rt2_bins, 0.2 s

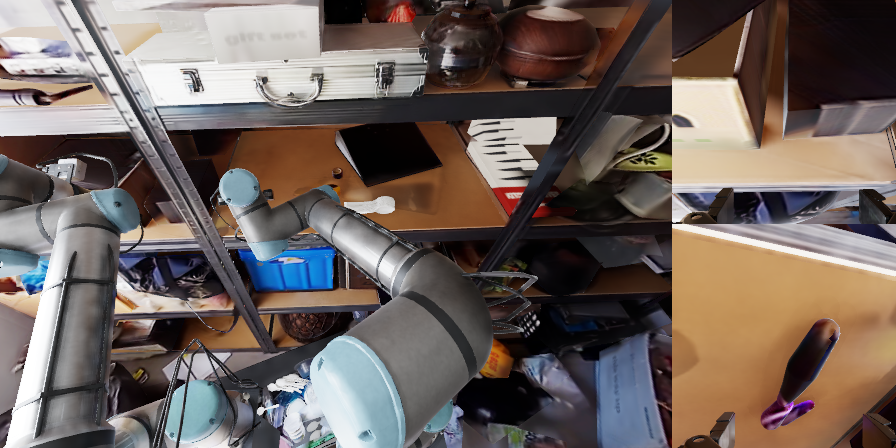R 509 190 54, 66 24 -71, -24 97 11, 88. L 380 464 120, 48 -3 -88, -3 -100 2, 88. Camera -129 -66 637, 67 -1 -74, -3 -100 -2

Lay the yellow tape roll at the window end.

0 130 125 128 127 128 126 0 128 128 128 128 128 128 0
